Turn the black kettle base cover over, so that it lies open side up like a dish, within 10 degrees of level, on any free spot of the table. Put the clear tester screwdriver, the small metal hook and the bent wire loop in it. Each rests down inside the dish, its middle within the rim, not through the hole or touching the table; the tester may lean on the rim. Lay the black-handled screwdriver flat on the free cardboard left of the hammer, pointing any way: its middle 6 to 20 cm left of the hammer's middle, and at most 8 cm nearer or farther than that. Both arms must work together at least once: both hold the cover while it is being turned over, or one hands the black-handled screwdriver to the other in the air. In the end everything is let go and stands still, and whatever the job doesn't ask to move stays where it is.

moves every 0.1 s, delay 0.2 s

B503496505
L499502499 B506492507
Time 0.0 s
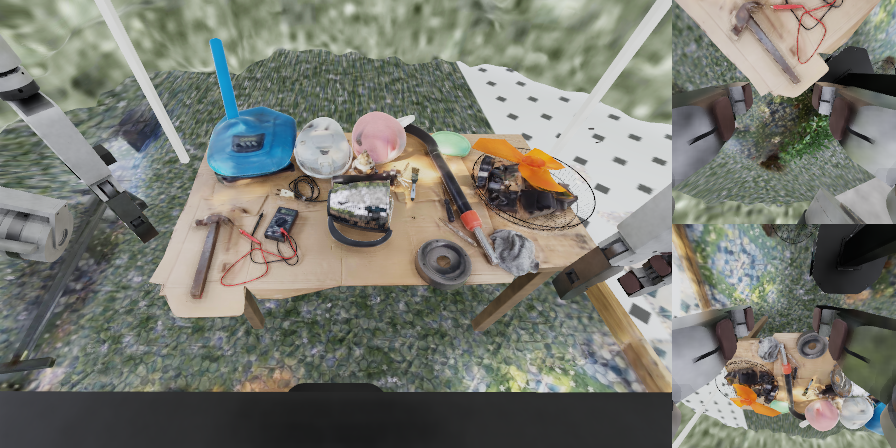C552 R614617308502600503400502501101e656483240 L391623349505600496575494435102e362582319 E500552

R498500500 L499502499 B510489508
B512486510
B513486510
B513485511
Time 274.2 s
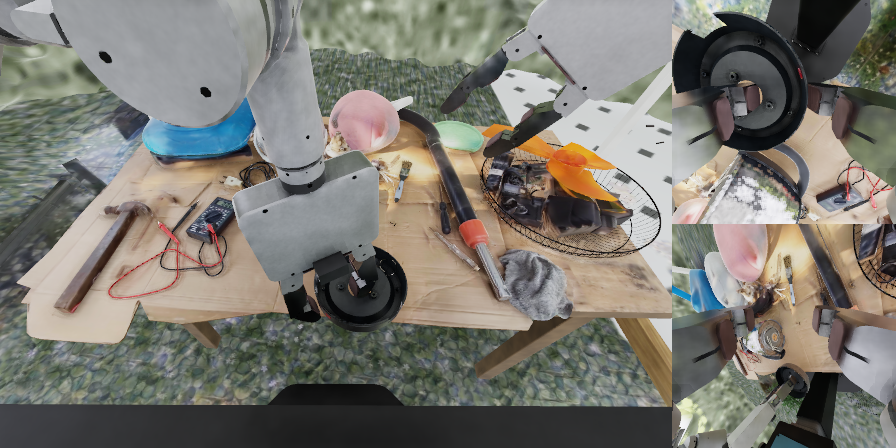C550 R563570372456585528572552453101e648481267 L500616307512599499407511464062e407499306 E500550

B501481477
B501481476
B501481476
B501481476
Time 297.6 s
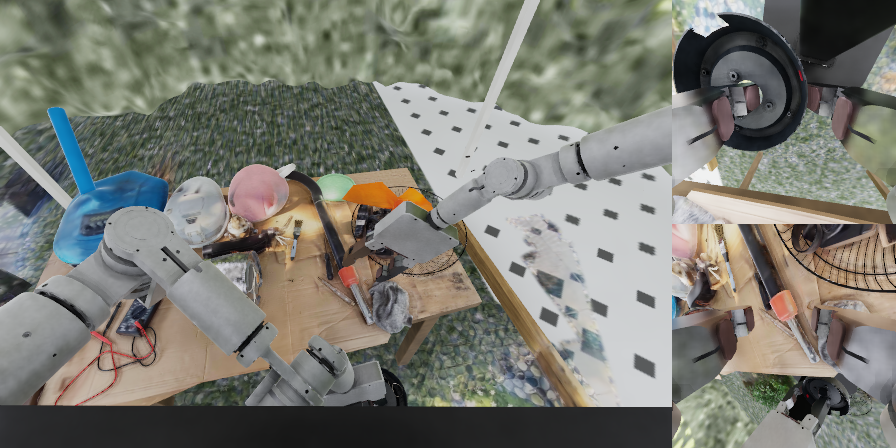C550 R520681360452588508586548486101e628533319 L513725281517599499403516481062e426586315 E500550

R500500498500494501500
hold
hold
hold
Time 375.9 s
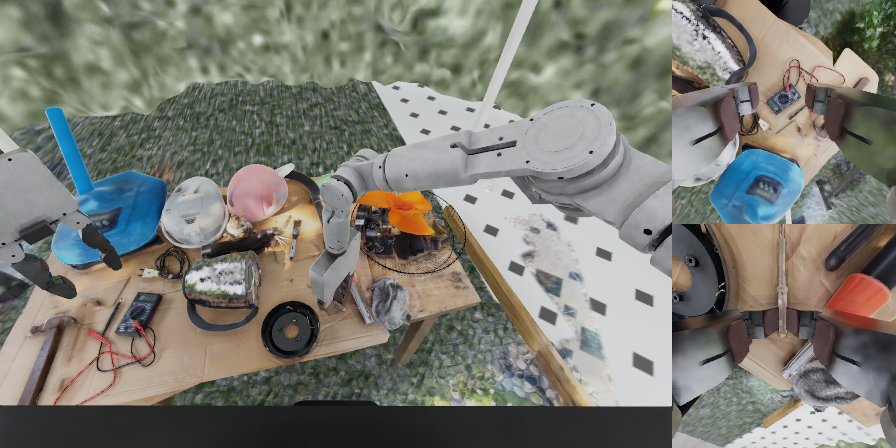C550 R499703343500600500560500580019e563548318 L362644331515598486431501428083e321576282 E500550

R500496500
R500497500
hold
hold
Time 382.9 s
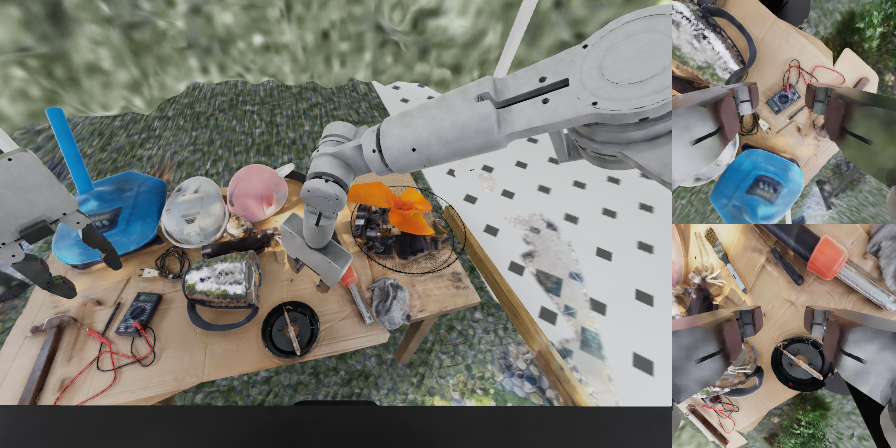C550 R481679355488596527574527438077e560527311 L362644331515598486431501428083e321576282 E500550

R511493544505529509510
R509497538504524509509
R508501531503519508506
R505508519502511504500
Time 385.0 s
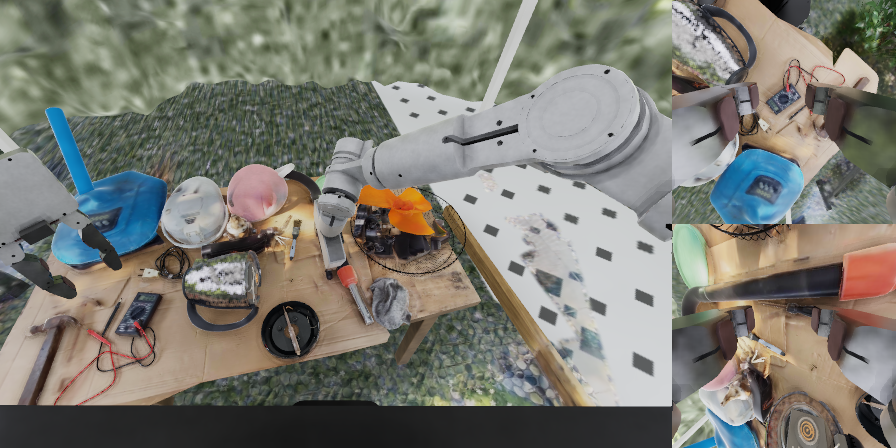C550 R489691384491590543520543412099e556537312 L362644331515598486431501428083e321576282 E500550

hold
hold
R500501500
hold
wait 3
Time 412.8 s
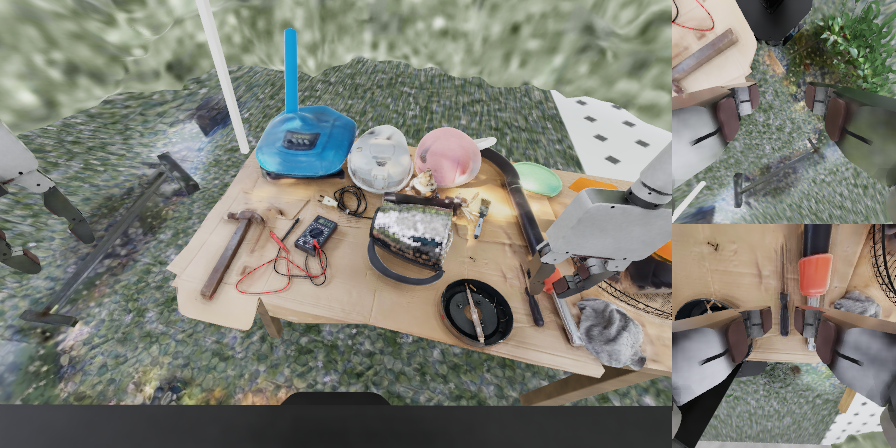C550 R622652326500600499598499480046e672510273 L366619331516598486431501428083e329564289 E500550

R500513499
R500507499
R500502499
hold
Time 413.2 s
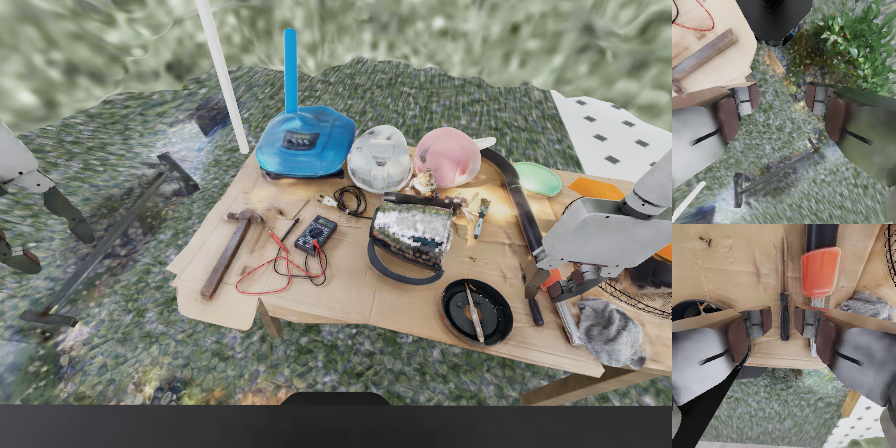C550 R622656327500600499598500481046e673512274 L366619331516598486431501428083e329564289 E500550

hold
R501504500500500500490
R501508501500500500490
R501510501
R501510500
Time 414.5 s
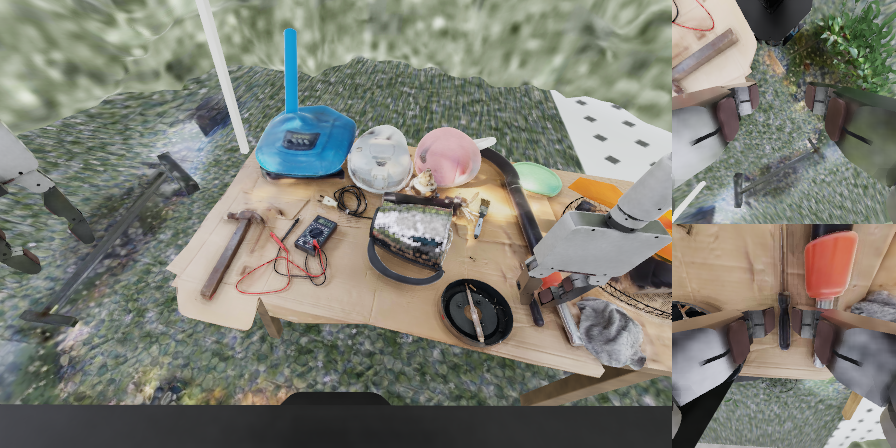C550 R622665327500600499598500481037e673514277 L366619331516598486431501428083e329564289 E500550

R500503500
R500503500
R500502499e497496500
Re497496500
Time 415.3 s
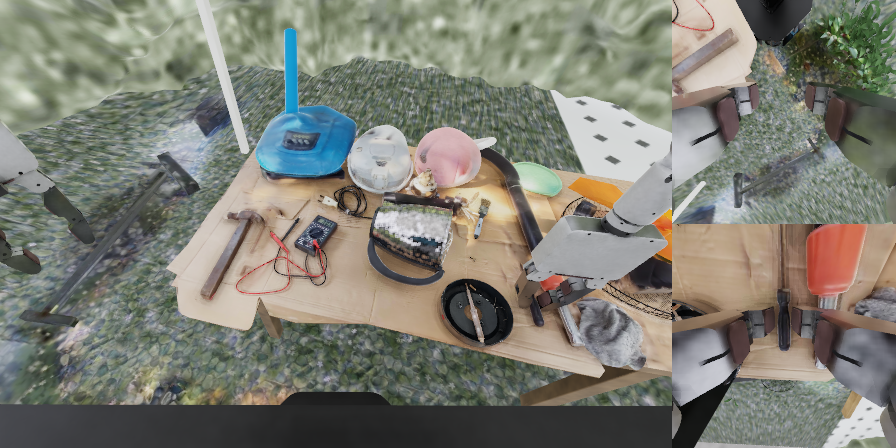C550 R622667326500600498598499481037e672514279 L366619331516598486431501428083e329564289 E500550

R500500501
R500500502
R500500502
R501500503
R501501502
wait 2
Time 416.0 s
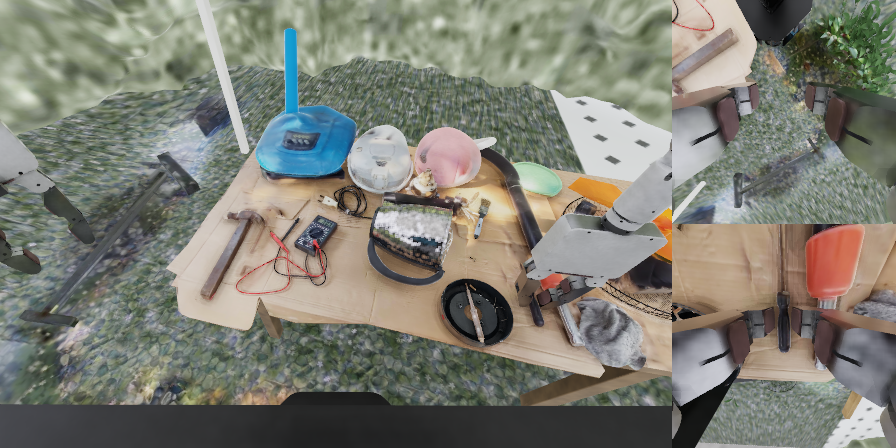C550 R622666327500600498598499481037e671514279 L366619331516598486431501428083e329564289 E500550

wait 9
R500501500500500500494
R500501501500500500494
hold
R500500499
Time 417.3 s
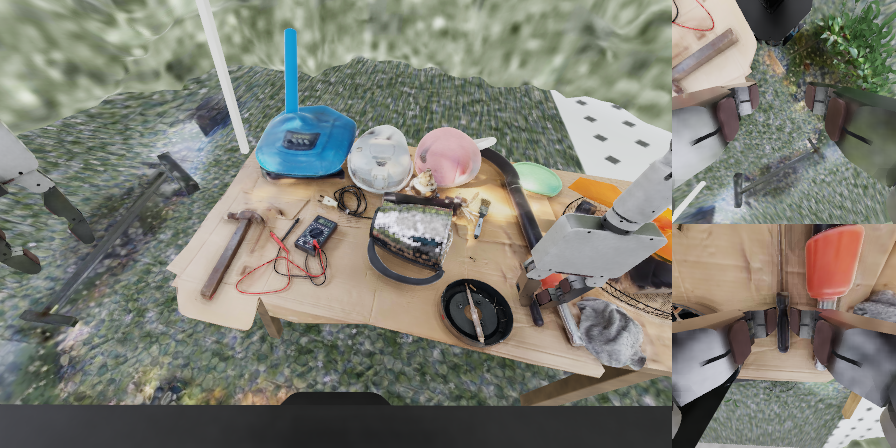C550 R622667327500600498598499481031e671514279 L366619331516598486431501428083e329564289 E500550

hold
hold
hold
hold
R500501500
hold
hold
hold
hold
hold
hold
R500501500
hold
hold
hold
hold
R500501500
hold
hold
hold
hold
hold
R500502500
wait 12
R500501500
hold
hold
hold
hold
hold
R500501500
hold
hold
hold
hold
R500501501500500500493
R500501501500500500493
R500500500500500500495
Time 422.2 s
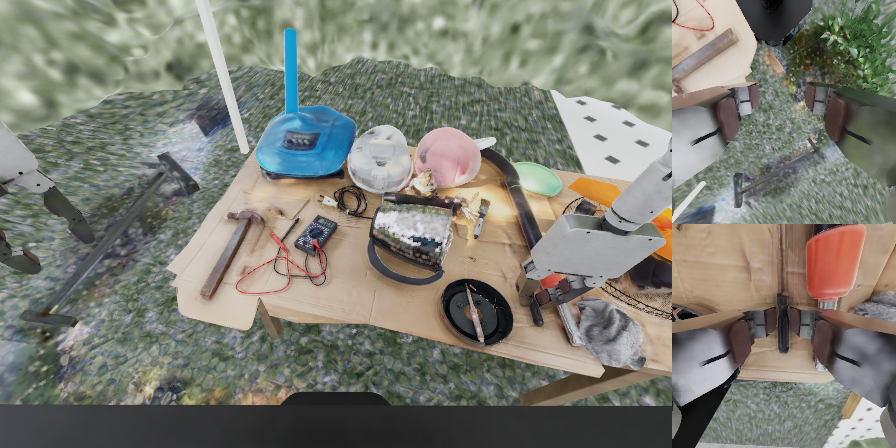C550 R622667327500600498598499481025e671514279 L366619331516598486431501428083e329564289 E500550

R500500499500500500494
R500501500
hold
hold
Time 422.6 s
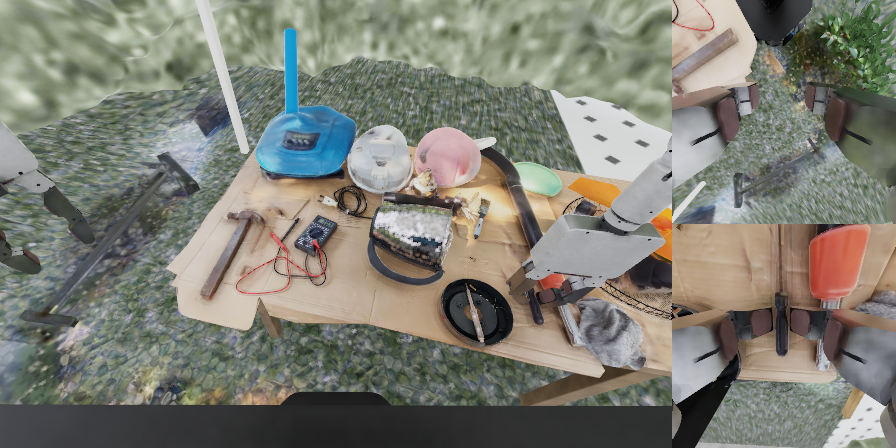C550 R622667327500600498598500481020e671514279 L366619331516598486431501428083e329564289 E500550

hold
hold
R500500500
R500498500
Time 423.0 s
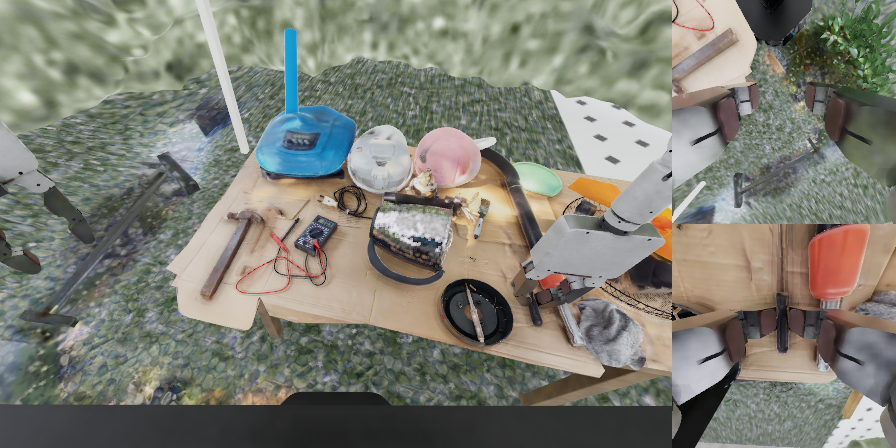C550 R622667327500600498598499481019e671514279 L366619331516598486431501428083e329564289 E500550

R500497500
R500497500
R500497500
hold
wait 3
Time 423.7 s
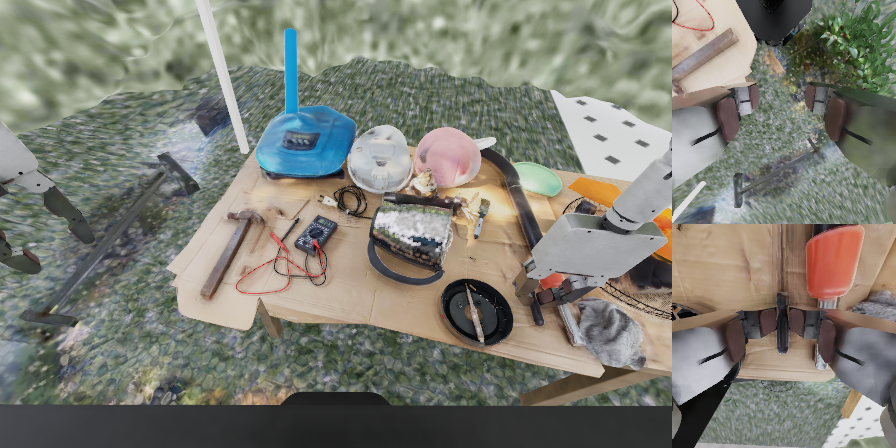C550 R622666327501600498598499481020e671514279 L366619331516598486431501428083e329564289 E500550

R499497500
R499493500
R499491501
R500490501
R500489501
R499489501
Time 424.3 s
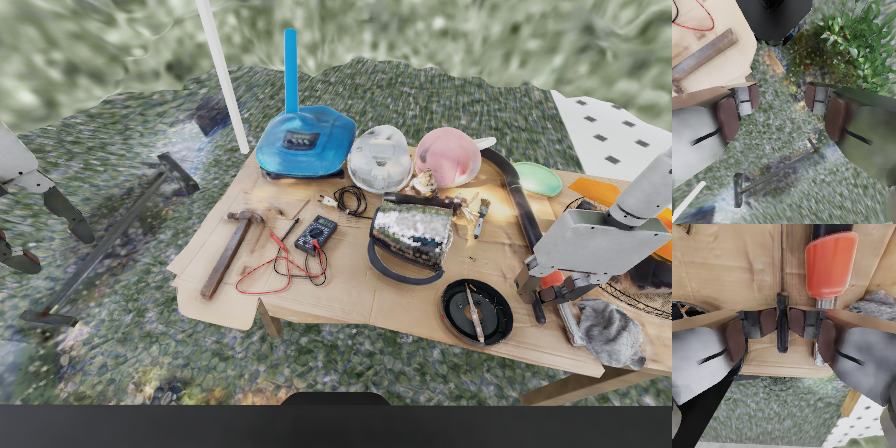C550 R622663327501600498598499481020e671513278 L366619331516598486431501428083e329564289 E500550

R498486501
R498484501
R497481502
R496479502
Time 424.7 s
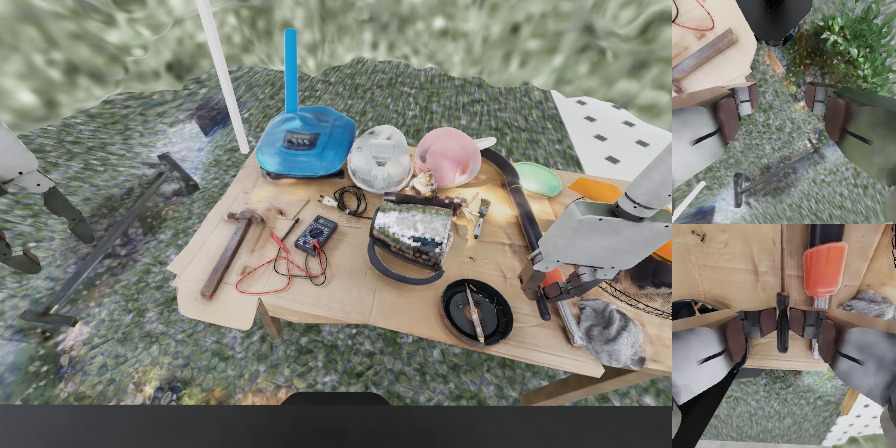C550 R622657327501600498598499481020e671511276 L366619331516598486431501428083e329564289 E500550

R495479503
R495479503
R491480506501501502500
R488480508501501503500
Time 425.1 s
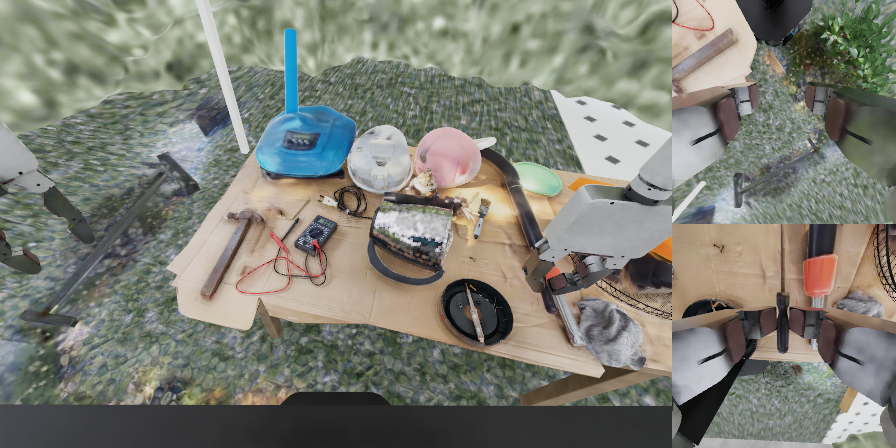C550 R620648327500600498598499481020e671508273 L366619331516598486431501428083e329564289 E500550

R484481509501502503500e493490497
R481481512502502504500e493490497
R480481513502502505500
R478482514502503505500
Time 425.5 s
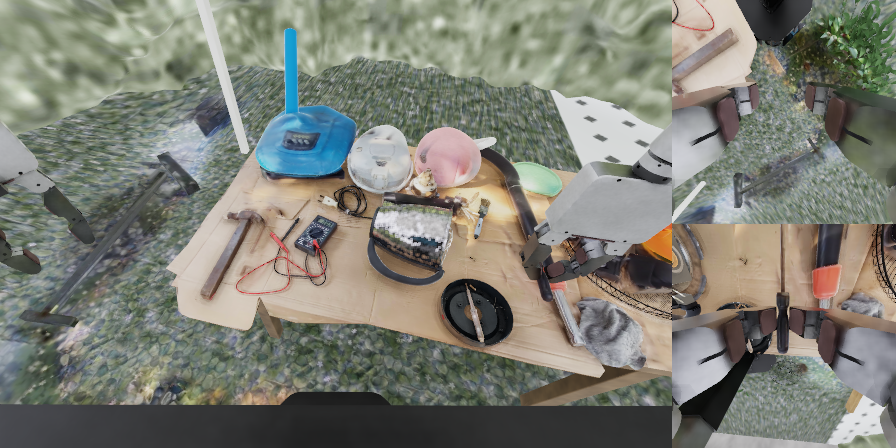C550 R613639331495600499598505478020e669505272 L366619331516598486431501428083e329564289 E500550

R478482514502503505500
R478482514502503505500
R477482514502503505500
R477482514502502505500
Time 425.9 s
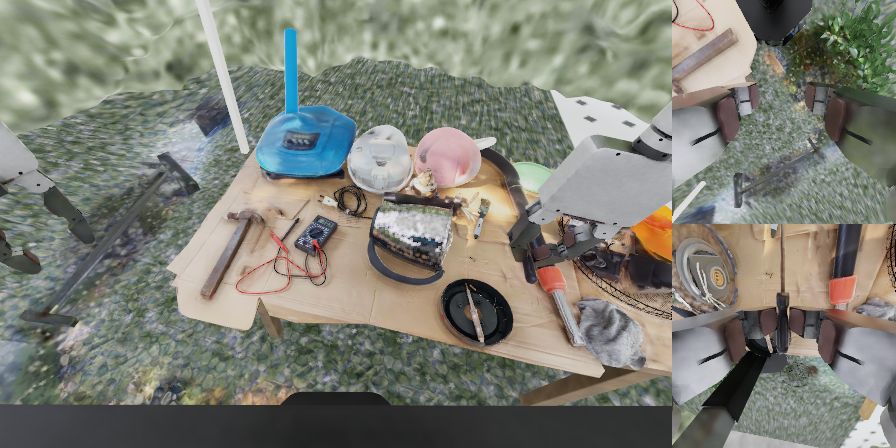C550 R604632337488599502596512475020e668503272 L366619331516598486431501428083e329564289 E500550

R477482514502502506500
R477482514501503506500
R477482514501503505500e492494503
R477482514502503505500e492494502
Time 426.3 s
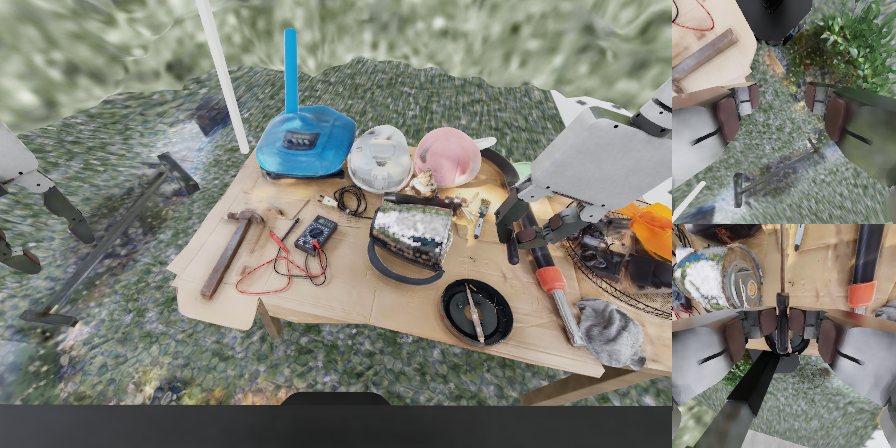C550 R593622344479598506593522471020e666502273 L366619331516598486431501428083e329564289 E500550

R479483513502503505500
R479483513501502505500
R484488510501501504500
R490493506501501502500
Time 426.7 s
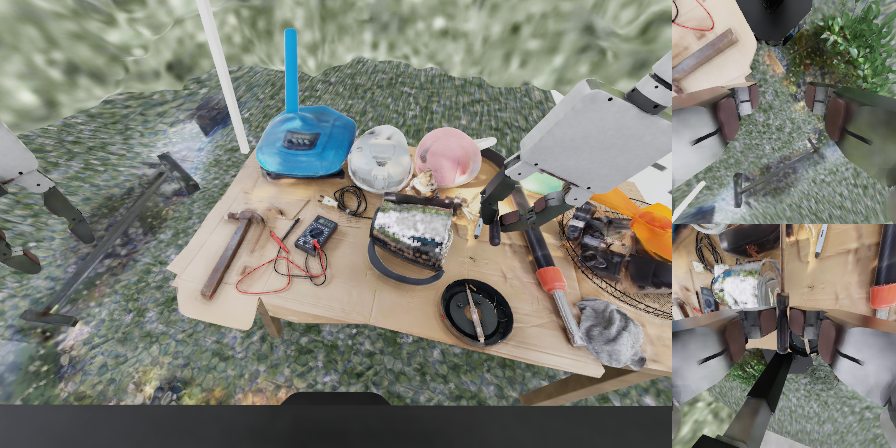C550 R583614350472595509590530468020e664501274 L366619331516598486431501428083e329564289 E500550

R495497502
hold
hold
hold
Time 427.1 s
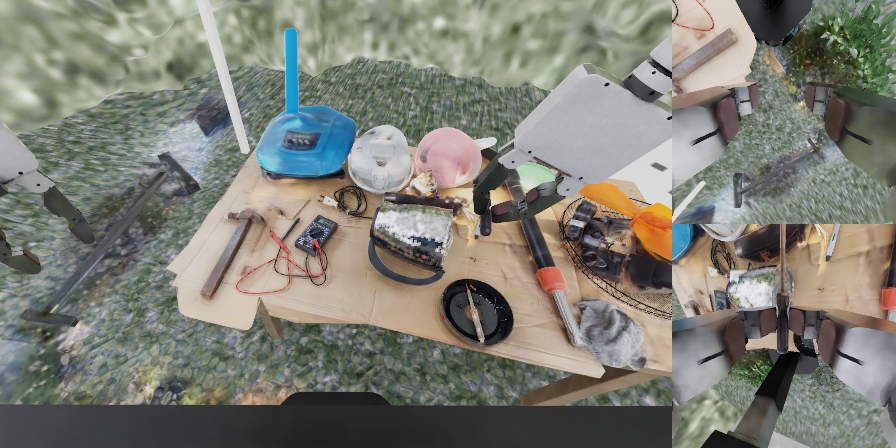C550 R580613351470595510589531467020e663500275 L366619331516598486431501428083e329564289 E500550

B502504506
B504508511
B506513517
B508515519
B508516521
B508516522
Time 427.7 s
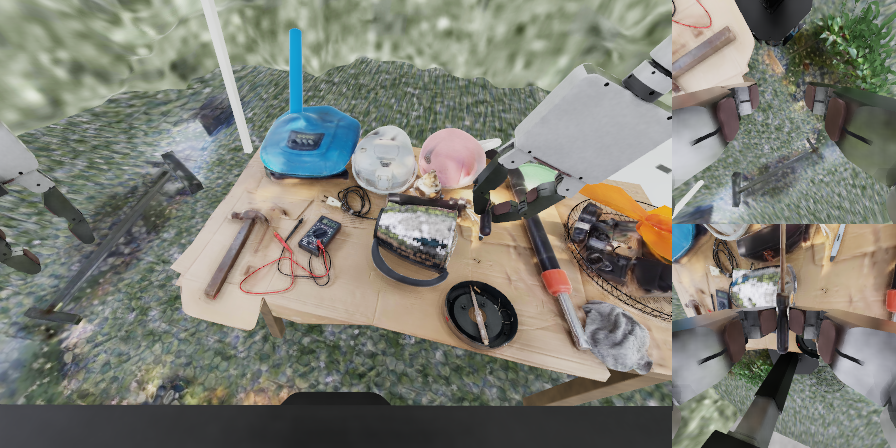C550 R579613351470595510589531468020e663500276 L365619331516598486431501428083e328564289 E500550

B508516523
B508516523
B509516523
B509516523
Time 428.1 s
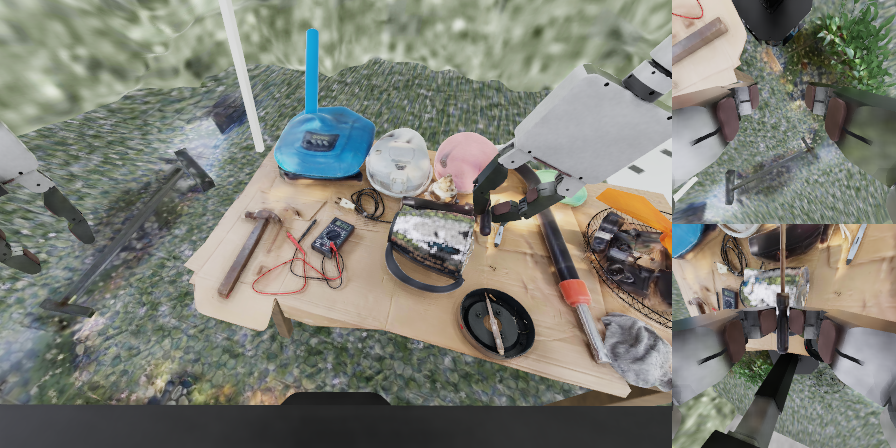C550 R579613351470595510589531467020e661501274 L364620333516598486430501428083e327564291 E500550

B509516523
B509516523
B508516523
B508516523
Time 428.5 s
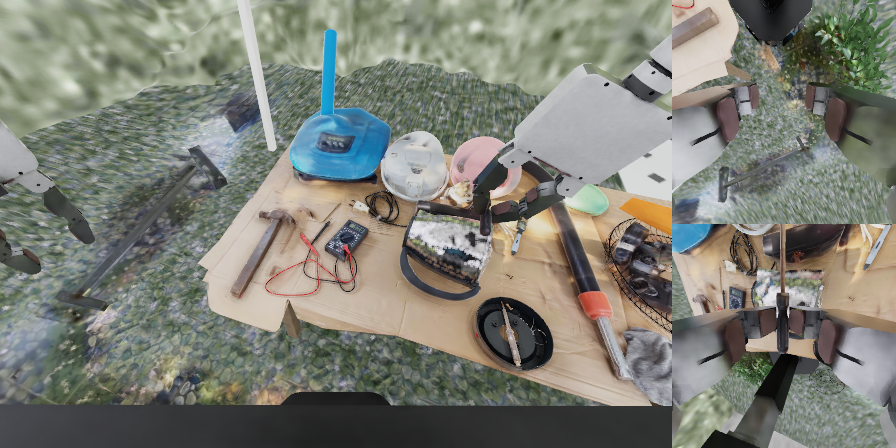C550 R576611352470595510589531468020e660499277 L362618331516598486431501427083e325563289 E500550

B508516523
B509516523
B509516523
B509516523
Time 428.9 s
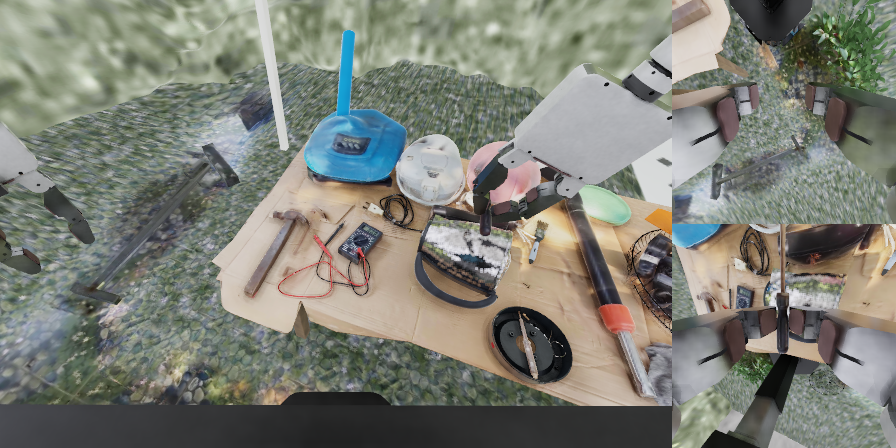C549 R575611354470595510589531468020e659499279 L361618332516598486431501427083e324563290 E500550

B509516523
B508516523
B508516523
B508516523
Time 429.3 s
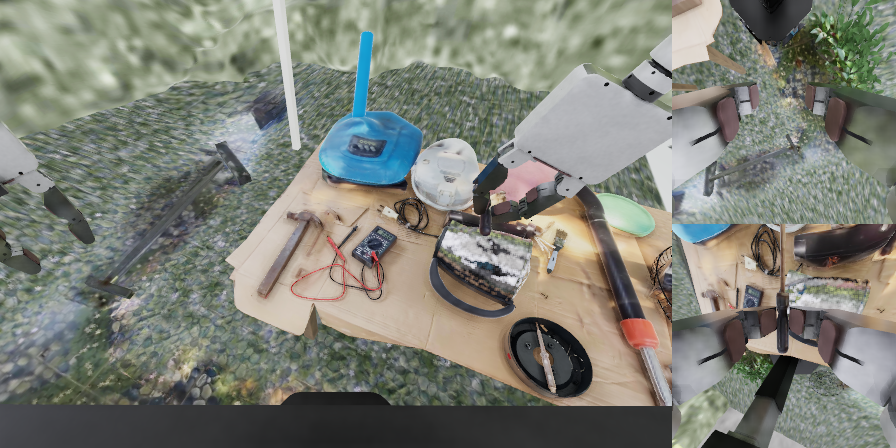C550 R579611349470595510589531468020e662498274 L365618329516598486431501428083e328562287 E500550

B508516523
B508516523
B508516523
B508516523
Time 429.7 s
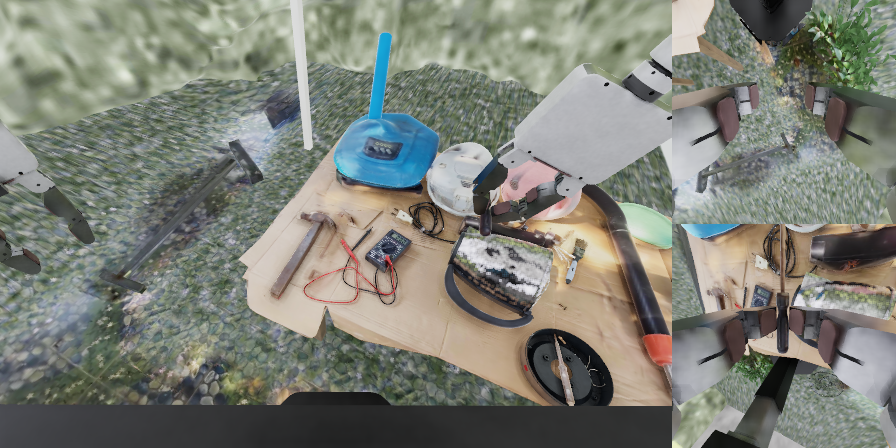C550 R575611353470595510589531468020e658499277 L361618332516598486431501428083e324562290 E500550

B508516523
B508516523
B508516523
B508517523
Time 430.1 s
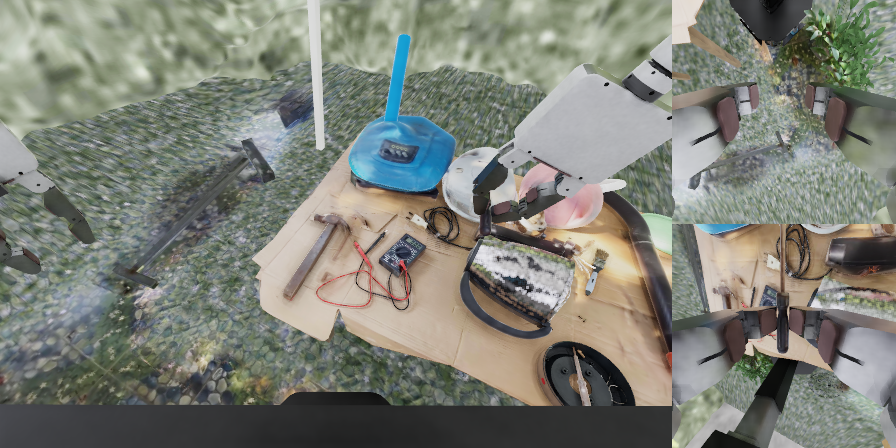C550 R576612353470595510590531468020e660500278 L362619331516598486432501427083e326564289 E500550

B508517523
B507517523
B507517523
B507517523
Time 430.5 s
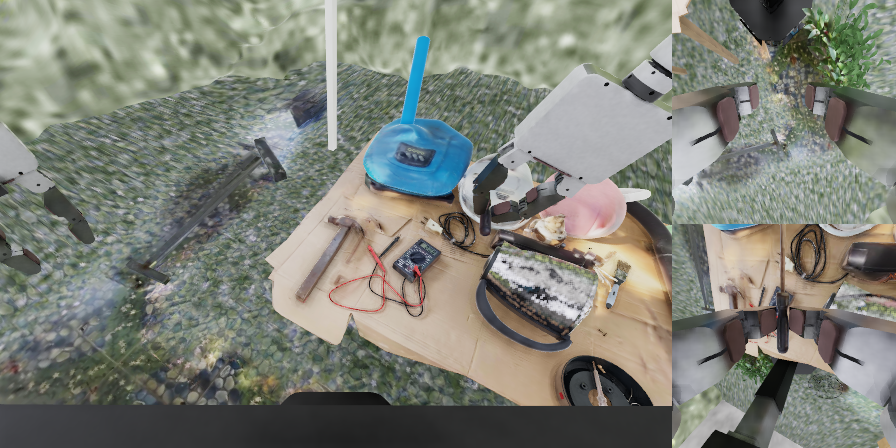C550 R573610355470595510589531468020e657497280 L359617334516598486431501427083e322561292 E500550

B507517523
B507517523
B507516523
B507516523
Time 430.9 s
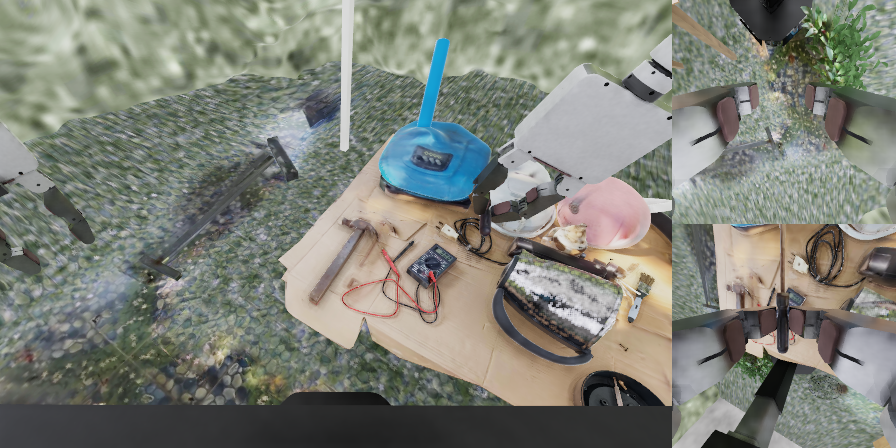C549 R577611354470595510589531468020e660499279 L363618333516598486431501428083e326563291 E500550

B507516523
B507517523
B507517523
B507517523
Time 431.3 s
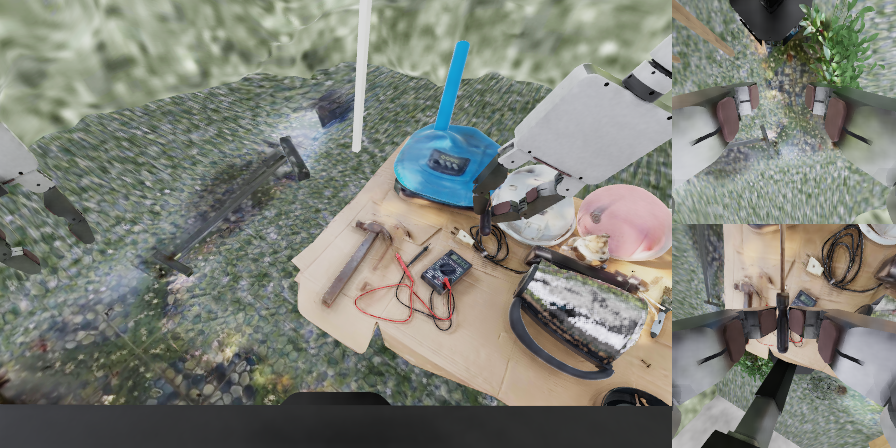C550 R577612351470595509590531469020e661500277 L363619326516598487432501426083e327563284 E500550

B508517523
B506512518
B504508512
B501504507
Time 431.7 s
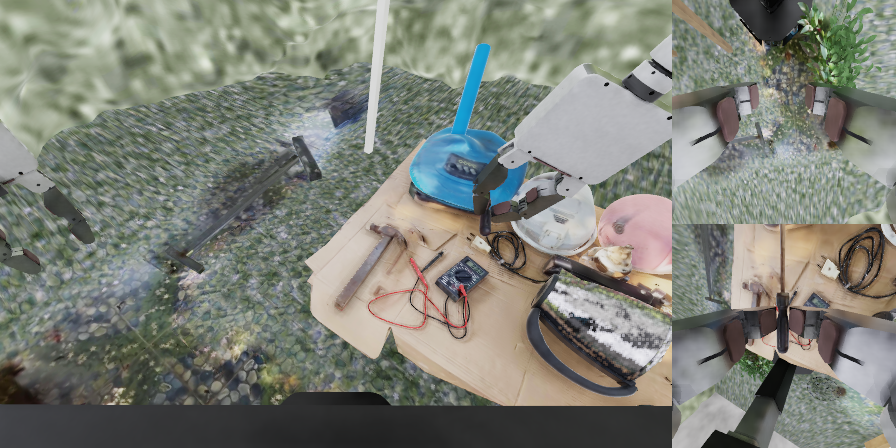C550 R576610351470595510589531467020e659498274 L362617333516598486430501428083e325561291 E500550

hold
hold
hold
hold
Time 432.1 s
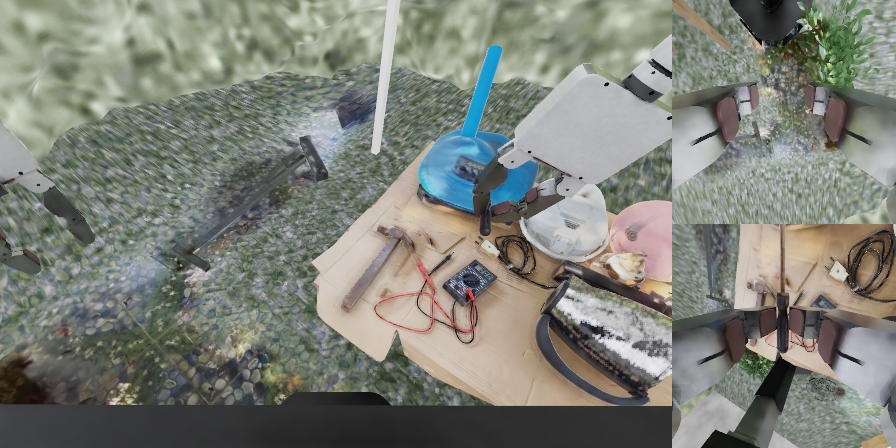C550 R580611350470595510589531467020e662499274 L365618331516598486431501428083e328563289 E500550

hold
R496503501499501500500
R491505502
R481510503499502498500
R472514503498503497500
R468516503498503496500
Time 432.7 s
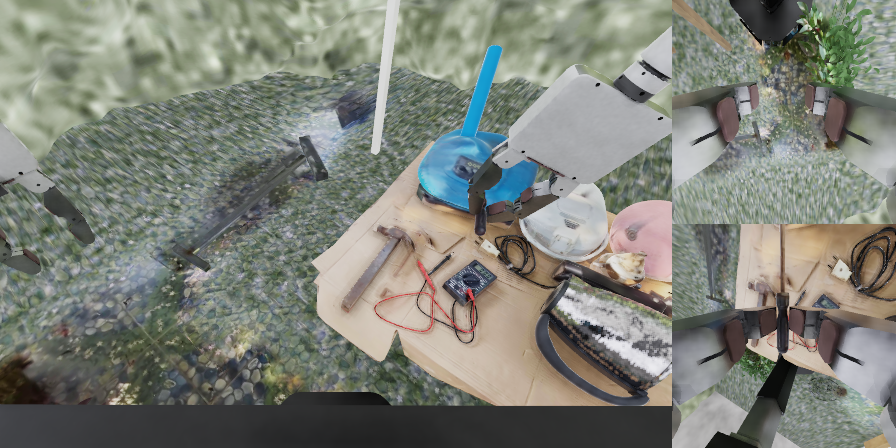C550 R577612351471595510588531465020e660498276 L365618331516598486430501428083e328563289 E500550

R467518504498504496500
R466518504498503496500
R466517504498503496500
R466517504498503497500
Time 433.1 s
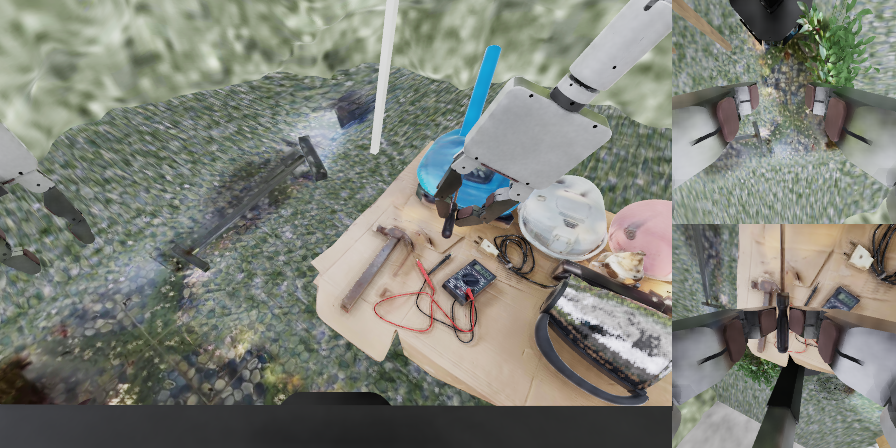C550 R561620354477597509587525458020e644495287 L365618331516598486431501428083e328563289 E500550

R466518504498503497500
R467518504498504496500e451497517
R466518504498504496500e449499515
R467517505498504496500
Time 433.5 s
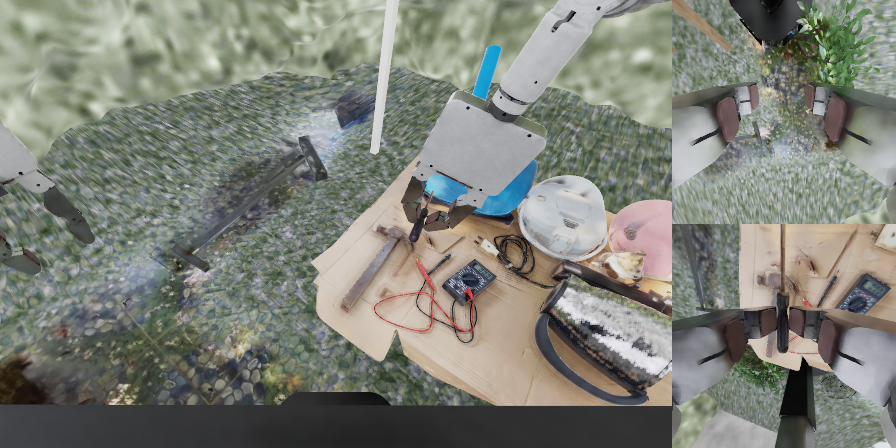C550 R548626355481598507586520453020e629495295 L365618331516598486431501428083e328563289 E500550

R466517504498503496500
R466518504499503496500
R466518504499504496500
R469519503498503497500
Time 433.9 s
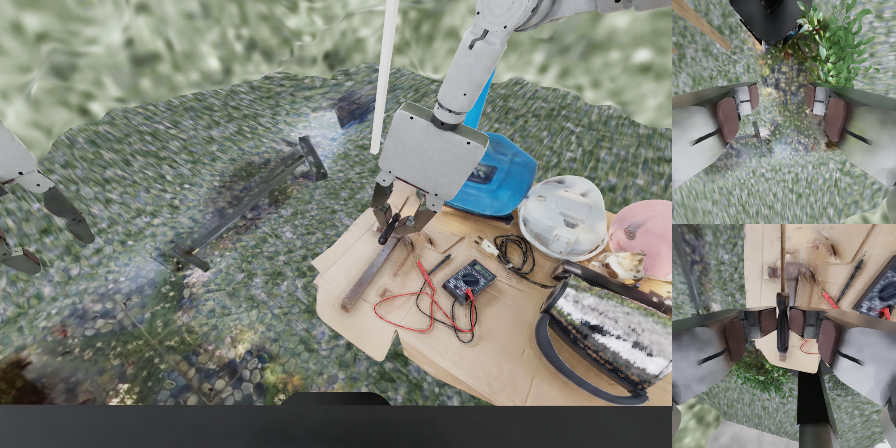C550 R533632358487599506583514447020e608497302 L365618331516598486431501428083e328563289 E500550

R470519503498503497500
R473520502499503497500e461517505
R475520501499503498500
R479520501499503498500
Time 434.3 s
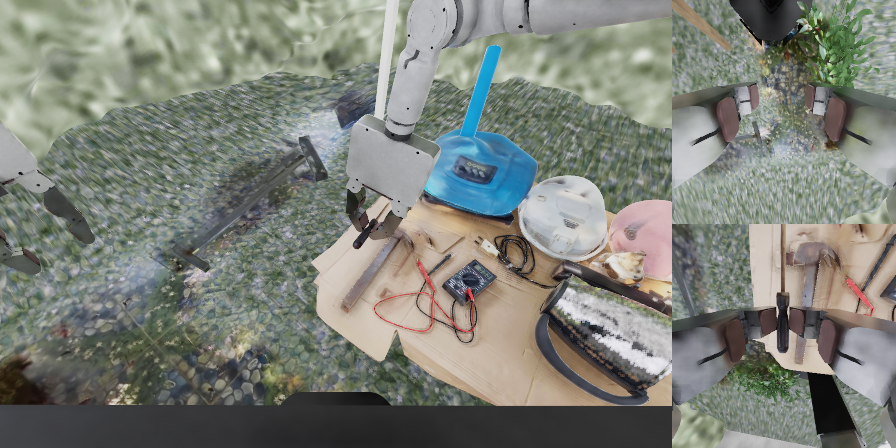C550 R520640360492600504581509442020e590504306 L365618331516598486431501428083e328563289 E500550

R481521501499503498500
R483521500499503499500
R484520500499502499500
R490518499
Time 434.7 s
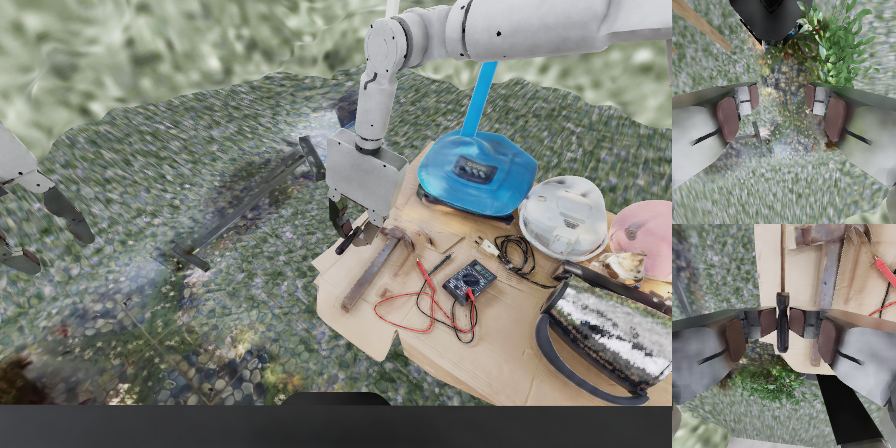C550 R510649361495600503577506437020e578512308 L365618331516598486431501428083e328563289 E500550

R495516499
R499515499
R500514499
R500512500
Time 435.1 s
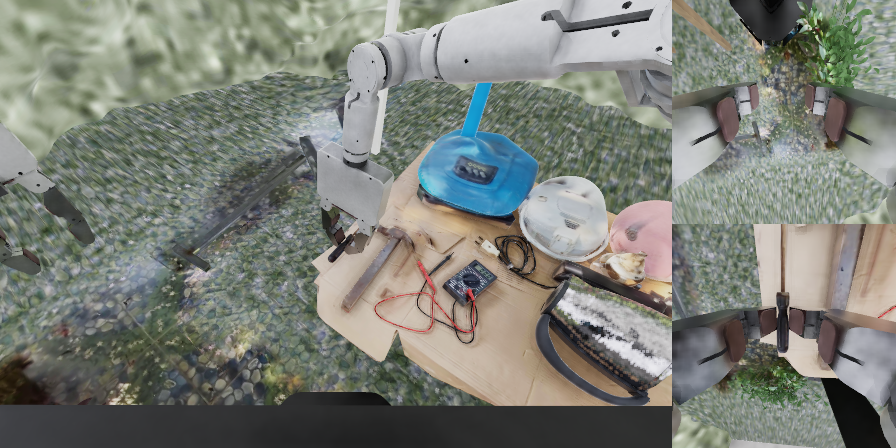C550 R508655360496600503577505436020e574517310 L365618331516598486431501428083e328563289 E500550

R500511500
R501506499
R501502500
Re503504503
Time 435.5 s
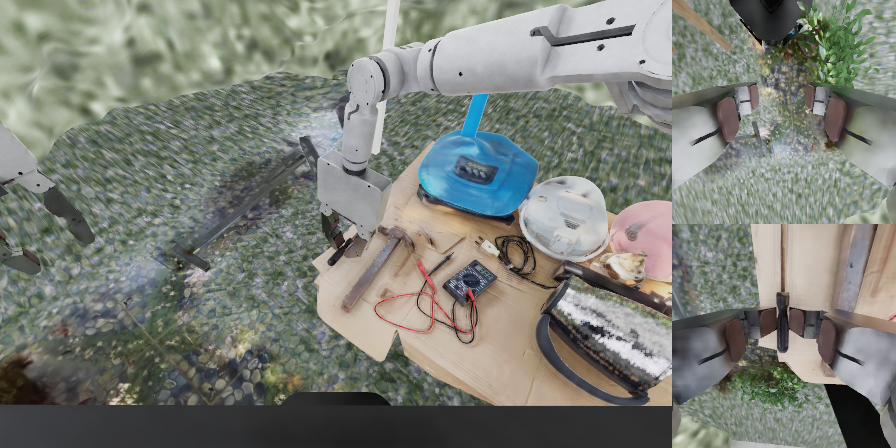C550 R507660360495600502577505436020e573519311 L365618331516598486431501428083e328563289 E500550

hold
hold
hold
hold
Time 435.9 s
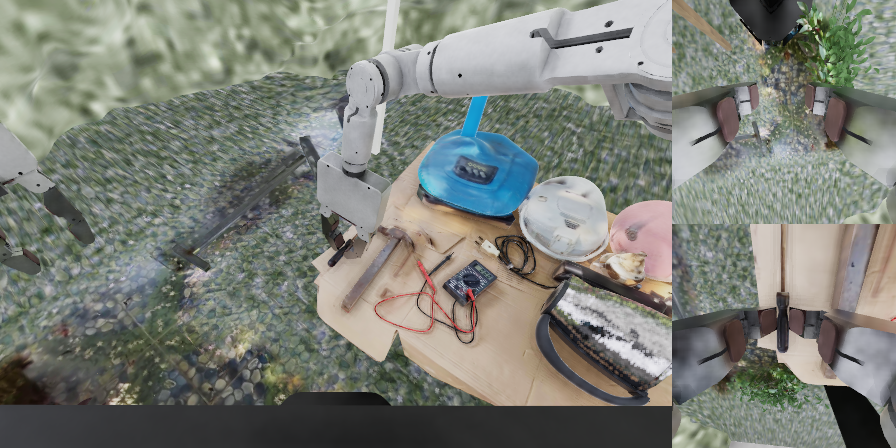C550 R507660360496600503577505436020e574520311 L365618331516598486431501428083e328563289 E500550

hold
R501503500
R502506501499500499500
R502508501
R501508502
R501506500
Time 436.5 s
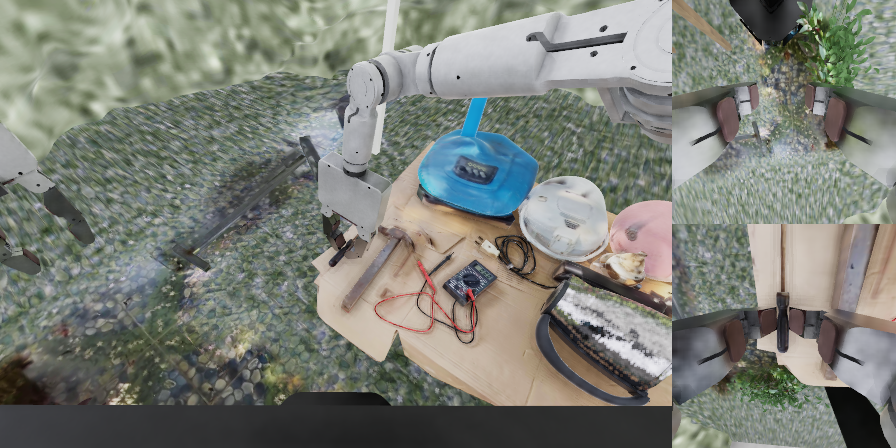C550 R508662361496600502577504436020e574522312 L365618331516598486431501428083e328563289 E500550

R501505500
R500505500
R500505500
R501503500500500499507
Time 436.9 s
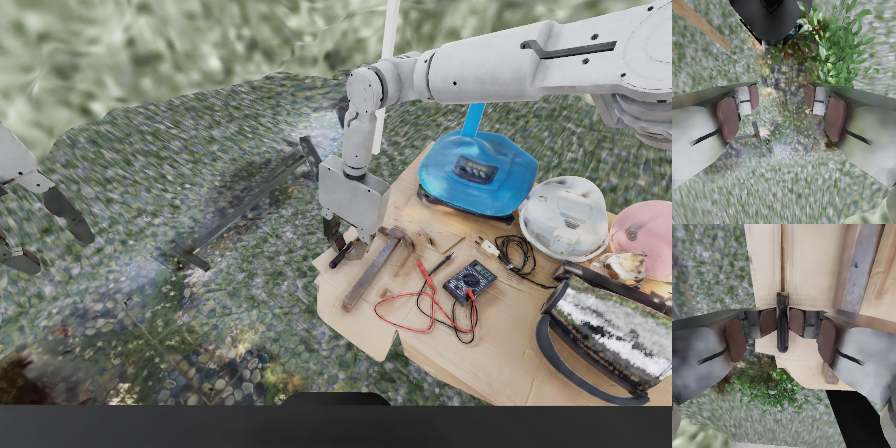C550 R508664361496600502577504436020e573523312 L365618331516598486431501428083e328563289 E500550

R500501500500500499507
R499500500500500500509e504505504
R500499500500500500506e506504505
R498499499499500501508
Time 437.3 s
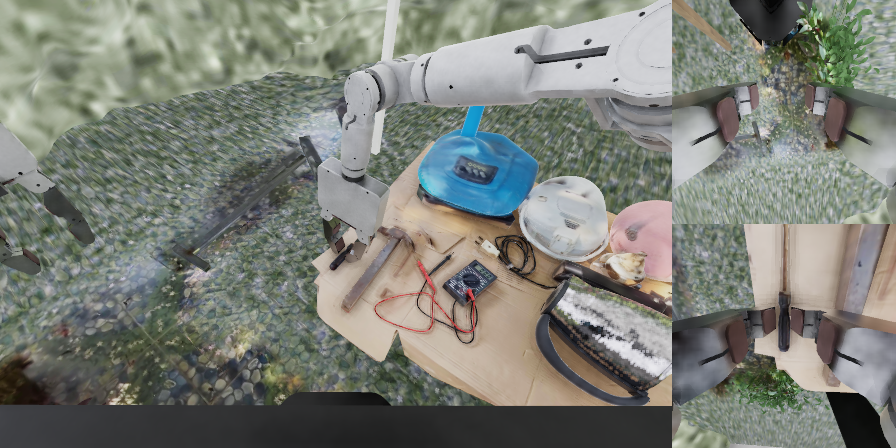C550 R509665361498600502577503436031e573524313 L365618331516598486431501428083e328563289 E500550

R501500500500500500506
hold
hold
hold
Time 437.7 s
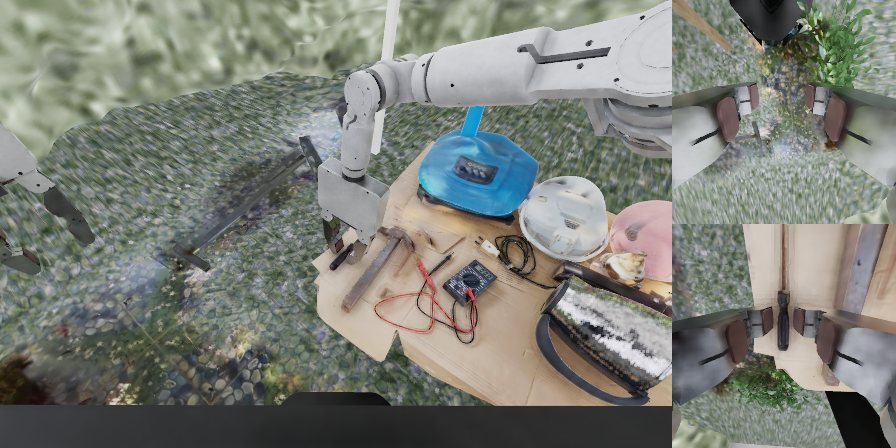C550 R508665360497600501577503436040e574525313 L365618331516598486431501428083e328563289 E500550

hold
hold
hold
hold
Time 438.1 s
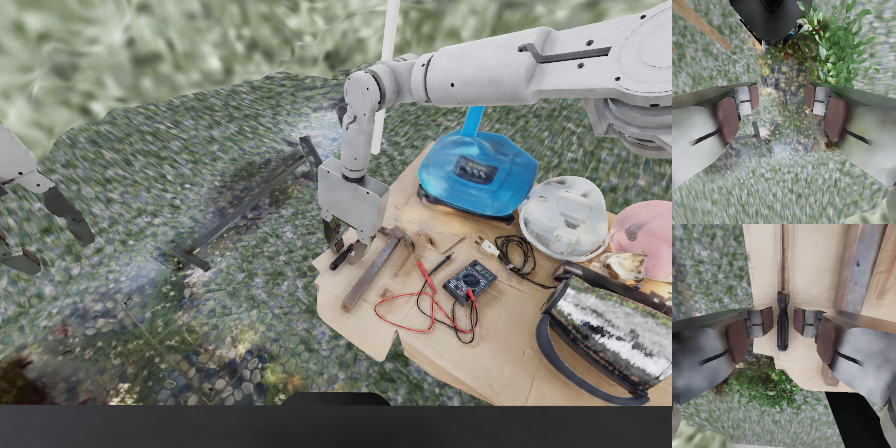C550 R508665361497600501577503436040e574524313 L365618331516598486431501428083e328563289 E500550

R500497500
R500494500
R500488501
R500483501
R500478501
R500474500
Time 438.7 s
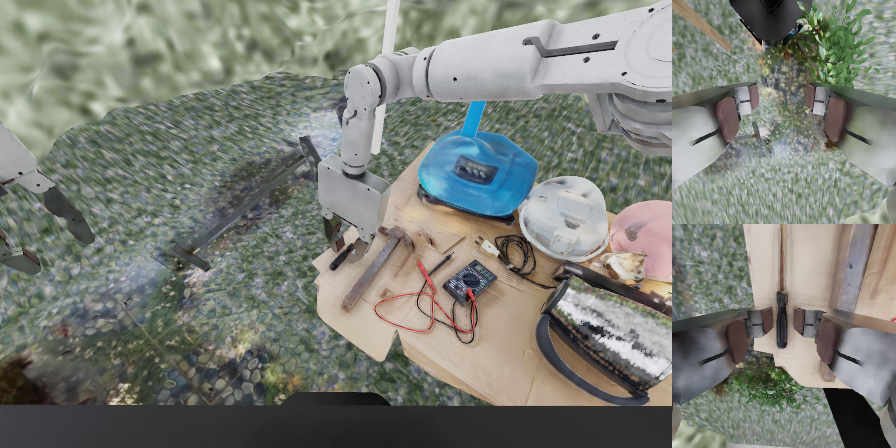C550 R509660361498600501577503436040e575522313 L365618331516598486431501428083e328563289 E500550

R506472497501500501500
R512472494502499503500
R522471491503498504500
R529470487503497504500
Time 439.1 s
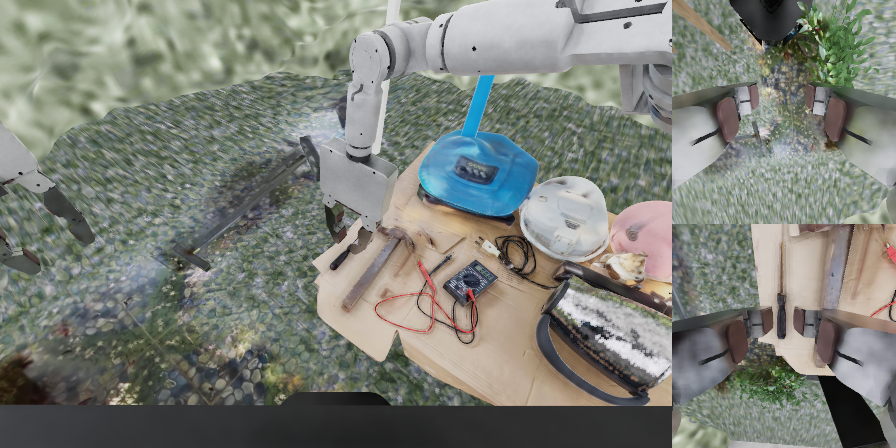C550 R511650359496600502577504437040e579515310 L365618331516598486431501428083e328563289 E500550

R531469486504497505500
R531469486504497505500
R530471487503498505500
R527474489504498505500
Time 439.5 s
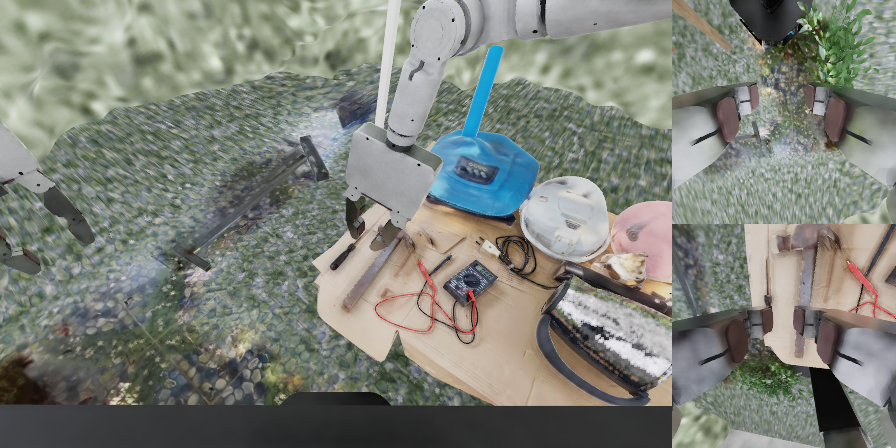C550 R522638353489599506579512440040e599500304 L365618331516598486430501428083e328563289 E500550

R519481492503498503500
R511488495
R505495499
hold
